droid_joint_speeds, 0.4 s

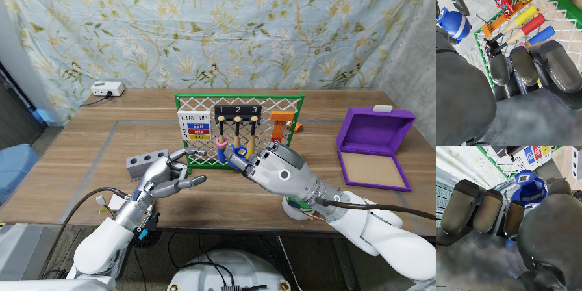R joints -90 -44 -8 -130 -102 6 -40, 351 -13 239, 80 48 -37, -12 -47 -88, 41, tips -56 -135 236, -56 -191 238, -22 -139 139, -2 -145 134, 13 -153 126. L joints 91 12 -1 -109 -5 -32 -24, 346 69 211, 2 -100 3, 99 1 -13, 68, tips -60 132 219, -62 215 220, -21 151 135, -3 156 125, 14 163 110. Camera 24 20 630, 69 2 -73, 1 -100 -2

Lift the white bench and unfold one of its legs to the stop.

[-0.25, -0.76, 1.17, -0.51, 0.40, 0.73, 0.87, 1.00, 0.000, 0.000, 0.000, 0.000, 0.000, 0.000, 0.000, 0.000, 0.000, 0.000, 0.000, 0.000, 0.000, 0.000, 0.000, 0.01, 0.47, -0.48, -0.04, 0.34, 0.03, -0.10, 0.26, 0.000, 0.000, 0.000, 0.000, 0.000, 0.000, 0.000, 0.000, 0.000, 0.000, 0.000, 0.000, 0.000, 0.000, 0.000]
